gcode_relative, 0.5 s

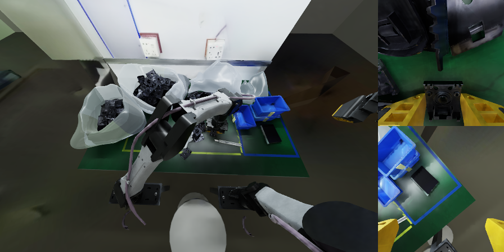R 181 -434 301, 37 -28 -89, -63 -77 -2, 94. L 305 -123 12, 0 0 -100, -15 -99 0, 36. Camera 43 -1 536, 48 3 -88, 4 -100 -1

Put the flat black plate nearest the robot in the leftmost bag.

T2 G91 G1 X1.9 Y5.0 Z91.6 A-4.6 B-4.1 C0.1 S30.2
